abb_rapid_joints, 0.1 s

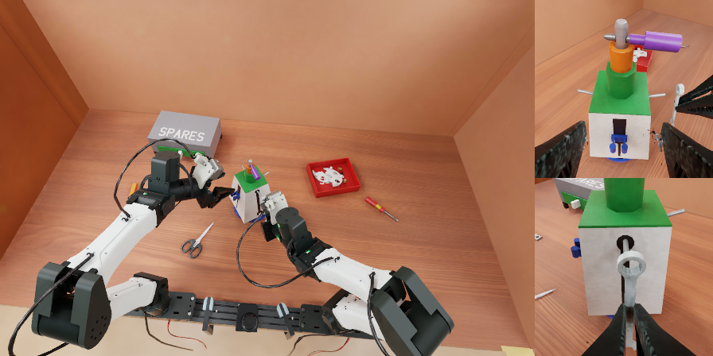R joints 44 68 21 20 9 5, 270 -31 142, 75 48 -46, 54 -84 0, 8. L joints -10 65 40 -10 41 24, 303 92 221, 52 -74 -43, -82 -58 1, 60. Camera -132 -47 920, 55 3 -83, 9 -100 2
T_ROB_R: MoveAbsJ [44.0,68.0,20.7,19.9,9.2,4.9], vmax, fine, tool0;
T_ROB_R: g_MoveTo 7.6;
T_ROB_L: MoveAbsJ [-9.6,65.3,40.2,-9.6,41.0,24.1], vmax, fine, tool0;
T_ROB_L: g_MoveTo 59.8;

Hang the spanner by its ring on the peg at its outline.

T_ROB_R: MoveAbsJ [43.5,71.1,21.5,22.1,8.1,4.5], vmax, fine, tool0;
T_ROB_R: g_MoveTo 0.0;
T_ROB_L: g_MoveTo 59.7;
